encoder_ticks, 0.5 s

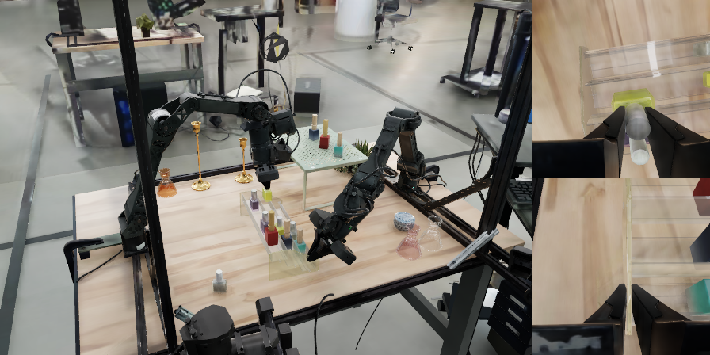R joints 35 130 92 -16 26 31, -250 38 54, 6 70 -71, 100 -9 0, 4. L joints 2 113 98 -69 3 15, 10 61 134, -4 -13 -99, -98 21 1, 15. Camera -1062 483 789, 82 -32 -48, -37 -93 0
2447,3524,3093,1870,2343,2397,4,2076,3329,3160,1266,2078,2217,15

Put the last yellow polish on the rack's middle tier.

2447,3524,3093,1870,2343,2397,0,2075,3341,3057,1381,2076,2214,0
